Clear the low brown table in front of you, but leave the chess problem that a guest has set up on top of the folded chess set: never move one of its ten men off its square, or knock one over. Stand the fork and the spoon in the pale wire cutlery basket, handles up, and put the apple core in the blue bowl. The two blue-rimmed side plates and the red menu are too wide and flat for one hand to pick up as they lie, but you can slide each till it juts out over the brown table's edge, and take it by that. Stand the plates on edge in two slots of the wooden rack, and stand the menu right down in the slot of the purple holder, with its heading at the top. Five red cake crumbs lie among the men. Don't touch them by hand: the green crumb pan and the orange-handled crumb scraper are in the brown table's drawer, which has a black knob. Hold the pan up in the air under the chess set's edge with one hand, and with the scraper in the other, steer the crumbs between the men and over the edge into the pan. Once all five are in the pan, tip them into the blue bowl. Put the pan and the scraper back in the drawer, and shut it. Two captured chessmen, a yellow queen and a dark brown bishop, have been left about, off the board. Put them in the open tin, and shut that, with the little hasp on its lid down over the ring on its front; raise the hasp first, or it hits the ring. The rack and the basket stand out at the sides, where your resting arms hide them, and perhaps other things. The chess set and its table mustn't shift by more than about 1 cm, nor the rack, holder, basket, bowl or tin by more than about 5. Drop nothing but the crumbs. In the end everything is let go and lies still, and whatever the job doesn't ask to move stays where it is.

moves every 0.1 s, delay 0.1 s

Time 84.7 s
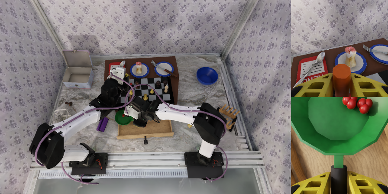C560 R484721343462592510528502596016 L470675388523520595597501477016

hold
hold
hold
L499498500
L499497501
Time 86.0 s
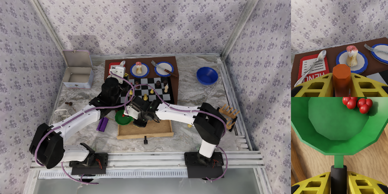C560 R484721343462592510528502596016 L469675388521522595598500479016

L494502481
L493510480
L494517480496499503490
L494519480496499503490
L493519480496499503490
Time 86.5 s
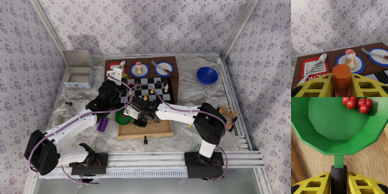C560 R484721343462592510528502596016 L469670383521518596598499479016

L492518480496499503490
L492517480496499502490
L493517480496500502490
L493519481496500503490
L493519481496500503490
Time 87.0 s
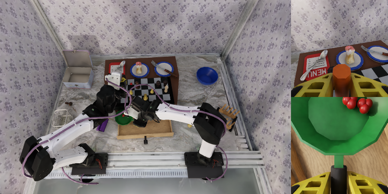C560 R484721343462592510528502596016 L467670377521518596598498479016

L494520481496500503490
L494520481496499503490
L494519481496499503490
L493519481496499503490
L492520482496499503490
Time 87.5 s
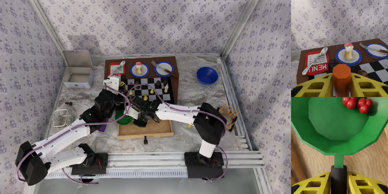C560 R484721343462592510528502596016 L467670371521518596598498479016

L492520482496499504490
L493521482496500504490
L493521482496500504490
L492521482495499504490
L492521482495499504490
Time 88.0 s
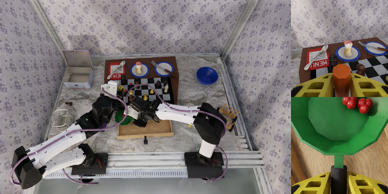C560 R484721343462592510528502596016 L465669365521518596598497479016

L492522483496499504490
L492522483496499505490
L494522485496499505490
L496521487496499505490
L496522491496499505490
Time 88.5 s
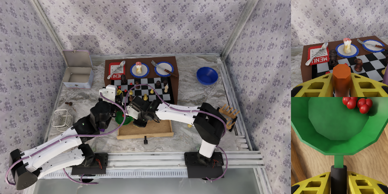C560 R484721343462592510528502596016 L464669359522518596598497479016

L495522494496499505490
L495521496496499504490
L496520497496499504490
L497520497497500504490
L497519497497500504490
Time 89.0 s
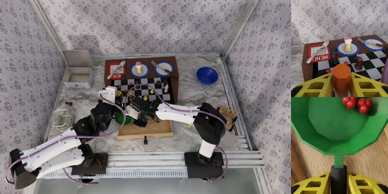C560 R484721343462592510528502596016 L464670358520519596598497480016

L498516497497500504490
L499508498
L499503499
hold
hold
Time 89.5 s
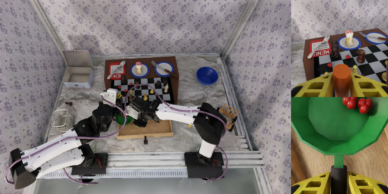C560 R484721343462592510528502596016 L463674357520522596598500480016

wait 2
L499481502
L498463504
L501445512500502499490
L506436520502504498490
L511448533501508500490
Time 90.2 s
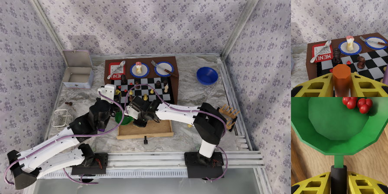C560 R484721343462592510528502596016 L462664359518521596598498481016

L519463542500512503490
L525479550499516504490
L530483551501518502490
L530485547503518500490
L529476542507517497490
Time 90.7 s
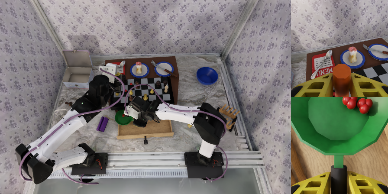C560 R484721343462592510528502596016 L464659378522529593597502477016

L525472534509513495490
L521473528510510495490
L517481520510508495490
L513488515510506495490
L510496511510505496490
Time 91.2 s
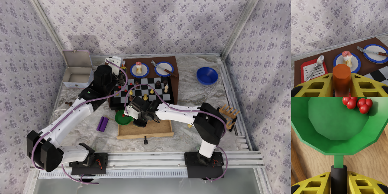C560 R484721343462592510528502596016 L469661388530529591595500468016

L508509509508504497490
L507517507506504498490
L506516508507504498490
L507511508507503497490
L507509508508503497490
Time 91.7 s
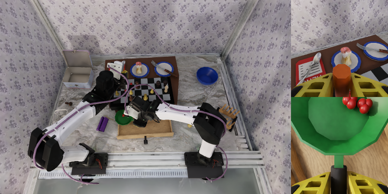C560 R484721343462592510528502596016 L470670388531528591595500467016

L507506508508503497490
L506505507507503497490
L507502505506503498490
L507496503505504499490
L507497501504504499490
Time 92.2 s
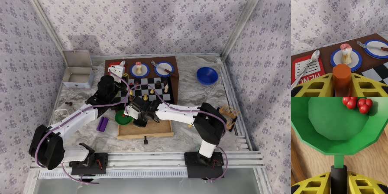C560 R484721343462592510528502596016 L470676389532525591595499467016

L506497500503504500490
L505497499503504500490
L504497498503503500490
L504497497503503500490
L503497497503503500490
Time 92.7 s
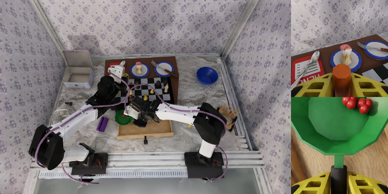C560 R484721343462592510528502596016 L470676389532524592595499467015

L502497496502503500490
L502497496502503500490
L503497495502503501490
L503497495502503501490
L503498495502503501490
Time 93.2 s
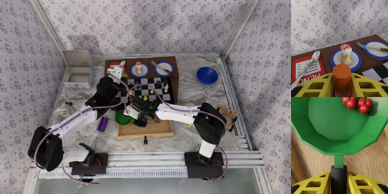C560 R484721343462592510528502596016 L469675388532523592594499467015

L503498494502503501490
L503498494502503501490
L503497494502503501490
L503497496501503501490
L504497497501503501490
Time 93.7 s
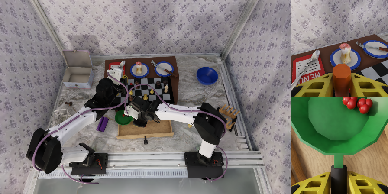C560 R484721343462592510528502596016 L469675386533523592594499467015

L504497498501503501490
L504497498501503501490
L504497498501503501490
L503497498
L503497499
L503497499
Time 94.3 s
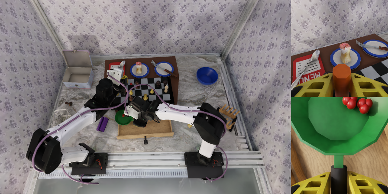C560 R484721343462592510528502596016 L469675386533523592594500466015

L502497499
L502497500
L501497500
L501497500
L500498501
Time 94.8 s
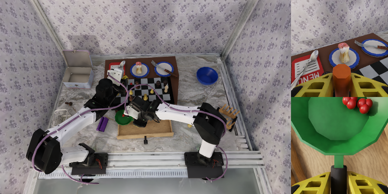C560 R484721343462592510528502596016 L469675386534523591593500465015

L500498501
L500498501
L500498501
L500498501
L500498501
L500498501
L500498501
L500498501
L500498501
L500498501
L500498501
L500498501
L500498499
L499498498
L499498497
L498499495
L498499494
L497501494
L497504493
L496507493
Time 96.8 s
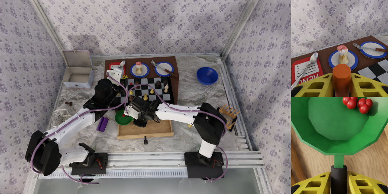C560 R484721343462592510528502596016 L470673385535521591593500464015

L496509492
L496510492
L496510491
L495511491
L494511491498498501490
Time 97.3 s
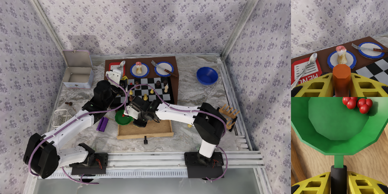C560 R484721343462592510528502596016 L470672382537519591593500463015

L493512490497497501490
L493512490497497502490
L493511490497497502490
L492513489496497502490
L492516488495497502490
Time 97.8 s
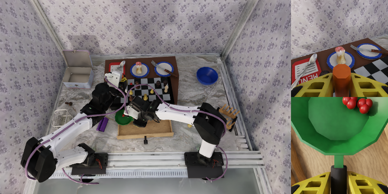C560 R484721343462592510528502596016 L469671379537517591593499463015

L491518487495497503490
L491518487494497503490
L491519487494497503490
L491518487494497503490
L491520487494497503490
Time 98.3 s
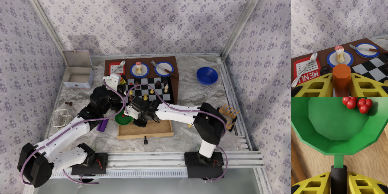C560 R484721343462592510528502596016 L468670374537516591593499462015

L491520487494497503490
L491520487494497503490
L491520487494497503490
L491520487494497504490
L492521487494497504490
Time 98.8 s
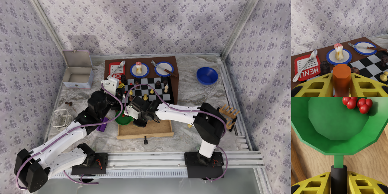C560 R484721343462592510528502596016 L467670369537516591593499462015

L492521487494497504490
L491521488494497504490
L490521488494496504490
L490521488494496504490
L491522488494496504490
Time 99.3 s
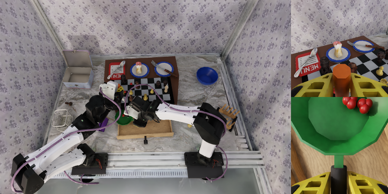C560 R484721343462592510528502596016 L466670364538516591592499462015

L491522489494496504490
L491522489494496504490
L491521489494496504490
L492521489494497504490
L493520490494497504490
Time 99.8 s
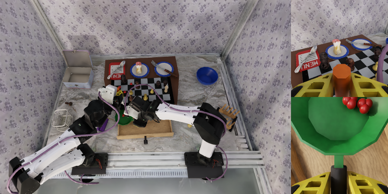C560 R484721343462592510528502596016 L466670360538516591592498462015

L493521494494497505490
L494522497494496505490
L493522500494496505490
L494521500495497505490
L494520500495497505490
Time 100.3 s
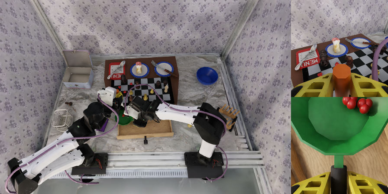C560 R484721343462592510528502596016 L465670357538516591593498462015

L494520500495497505490
L495516500496497504490
L497510500497498502490
L498505500
hold
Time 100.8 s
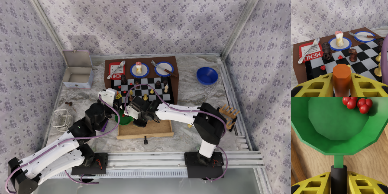C560 R484721343462592510528502596016 L464675357534521591594500465015

hold
hold
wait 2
L500482502
L499464503500500501490
L500447509
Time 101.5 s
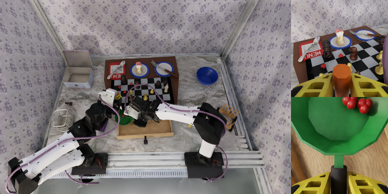C560 R484721343462592510528502596016 L464675357534523591594500465015

L502433514502500498490
L504447528501499499490
L508462537500499501490
L512475545500499501490
L515478548501499501490
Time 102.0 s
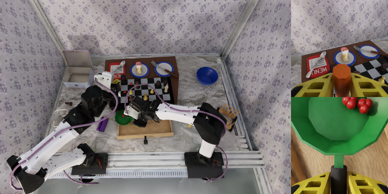C560 R484721343462592510528502596016 L464656367528522593596499471015

L517480549503499500490
L517474548506499497490
L515472542508500496490
L513474535509501496490
L510476527509502495490
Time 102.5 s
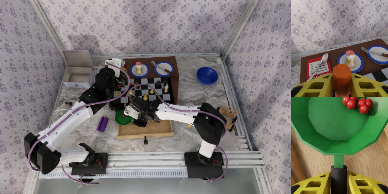C560 R484721343462592510528502596016 L468659385522529593597502477015

L509478523509503495490
L508485517509503496490
L507492512509503496490
L507501508508503496490
L505513507506503498490
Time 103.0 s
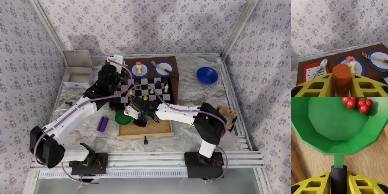C560 R484721343462592510528502596016 L470661391522526594597500477015

L505516506506503498490
L505514507506503498490
L505511507506502498490
L505509508506502498490
L505507507506502498490
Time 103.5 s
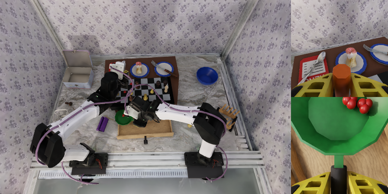C560 R484721343462592510528502596016 L470672390522527594597500477015

L504506507506502498490
L504500506506502498490
L504496506505502498490
L504496506504502499490
L504496506503502500490
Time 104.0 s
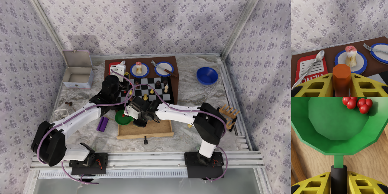C560 R484721343462592510528502596016 L470676391523524594597500477015

L503496505503502500490
L503496505503502500490
L503496504503502500490
L502496503
L502496501
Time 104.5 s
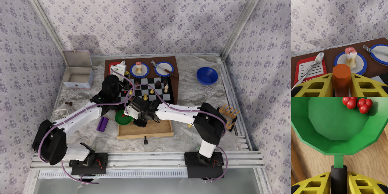C560 R484721343462592510528502596016 L471675392524523594597500476015

L501497501
hold
hold
hold
L500501497
